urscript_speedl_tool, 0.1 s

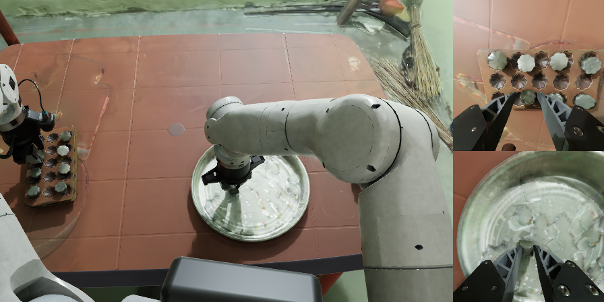R 17 838 402, 0 100 0, 92 0 40, 21. L -462 801 481, 0 100 0, 19 0 -98, 39. Camera 856, 0 85 52, 100 0 0

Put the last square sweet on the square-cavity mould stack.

speedl(in_tool([-0.005, -0.001, -0.067, -0.02, -0.01, 0.00]), a=5) # right
rq_move(255) # right
speedl(in_tool([0.002, 0.004, -0.076, -0.02, 0.01, -0.02]), a=5) # left
rq_move(131) # left
